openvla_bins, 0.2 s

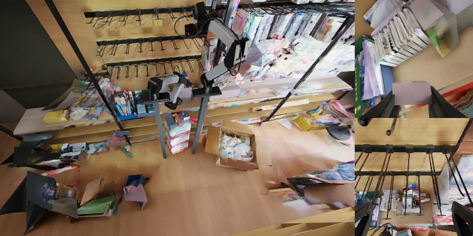R 111 -582 975, -14 -32 94, 98 -15 10, 98. L -75 -148 1476, -21 -25 95, 86 42 30, 36. Camera 1234, 0 -60 -80

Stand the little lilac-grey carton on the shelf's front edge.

128 128 128 128 128 128 255 126 128 133 136 139 103 84
